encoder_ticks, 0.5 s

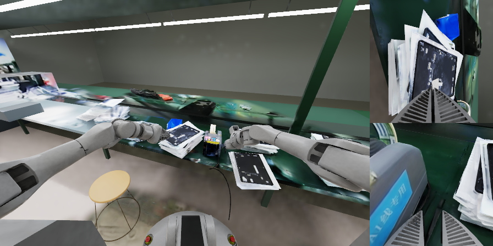R joints -30 -36 -62 -59 76 -33 -17, 536 -261 28, 69 6 -72, 7 -100 -2, 29. L joints 46 52 46 -93 -151 4 34, 472 134 161, 69 -46 -56, 47 -31 83, 1. Base. Camera -244 25 614, 89 0 -45, 0 -100 -1
1701,1635,1338,1378,2915,1670,1860,29,2571,2639,2575,991,328,2098,2438,1,0,0,2048

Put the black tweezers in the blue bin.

1706,1655,1330,1416,2904,1682,1879,29,2571,2639,2575,991,328,2098,2438,0,0,0,2048
